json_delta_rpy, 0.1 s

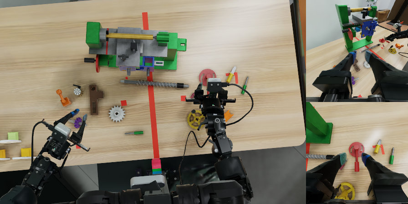R 336 -208 60, 72 -6 -69, -10 -99 -2, 40. L 262 216 223, 77 -58 -27, -60 -80 0, 23. Camera 175 0 1470, 8 -1 -100, -9 -100 0

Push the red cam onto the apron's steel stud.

{"right": {"position": {"x": 0.2, "y": -2.1, "z": -2.8}, "rotation": {"roll": -0.2, "pitch": 0.5, "yaw": 0.2}}}
